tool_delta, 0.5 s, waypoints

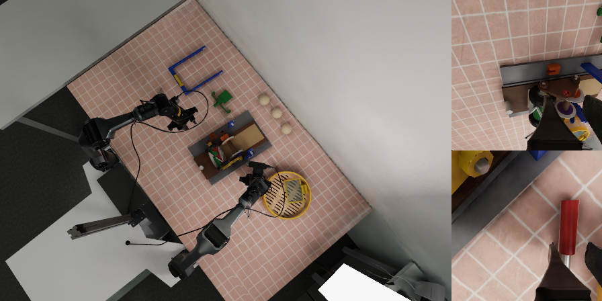R 136 1371 66, 2 98 19, 99 1 -15, 34. L -152 1225 294, 34 93 -11, 82 -24 52, 36. Camera 1400, 0 99 14, 100 0 0

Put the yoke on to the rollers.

R502499512499502499499 L500500500500500500501
